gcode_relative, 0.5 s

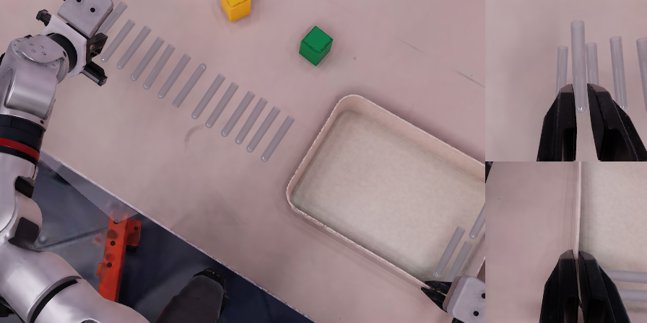R 246 -128 43, 5 76 -65, 99 4 13, 4. L 330 413 45, 65 5 -76, -8 -99 -14, 11. Camera 70 41 922, 22 13 -97, 49 -87 0

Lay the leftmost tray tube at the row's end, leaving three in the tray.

T1 G91 G1 X0.0 Y0.0 Z0.0 A0.0 B0.0 C0.0 S0.0
T2 G91 G1 X-0.1 Y15.6 Z-1.3 A0.3 B0.0 C0.3 S0.0
